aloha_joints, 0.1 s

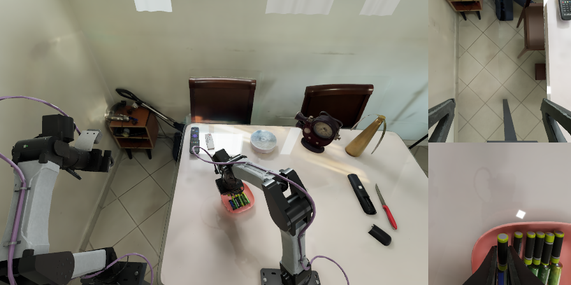R joints 34 115 78 -46 1 9, 328 -92 40, 12 6 -99, 42 -91 0, 10. L joints 12 74 90 -78 5 12, 277 356 305, 48 1 -88, -1 -100 -2, 90. Camera -109 -49 885, 64 2 -76, 4 -100 0
[0.218, 1.290, 1.576, -1.359, 0.094, 0.212, 1.00, 0.593, 2.000, 1.368, -0.811, 0.015, 0.164, 0.11]

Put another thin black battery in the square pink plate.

[0.218, 1.290, 1.576, -1.359, 0.094, 0.212, 1.00, 0.594, 2.020, 1.330, -0.773, 0.017, 0.168, 0.05]
